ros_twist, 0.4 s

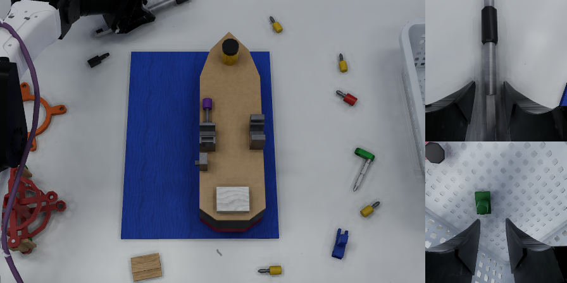R 306 -407 35, 34 -31 -89, -66 -76 2, 33. L 602 130 19, 42 -79 -45, -89 -46 -3, 35. Camera 4 4 860, 37 0 -93, 2 -100 1

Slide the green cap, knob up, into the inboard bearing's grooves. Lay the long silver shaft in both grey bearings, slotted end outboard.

right_twist: {linear: {x: 0.012, y: -0.004, z: -0.021}, angular: {x: 0.01, y: 0.00, z: 0.00}}
right_gripper: {position: 0.033}
left_twist: {linear: {x: 0.001, y: -0.001, z: 0.000}, angular: {x: 0.00, y: 0.00, z: 0.00}}
left_gripper: {position: 0.034}
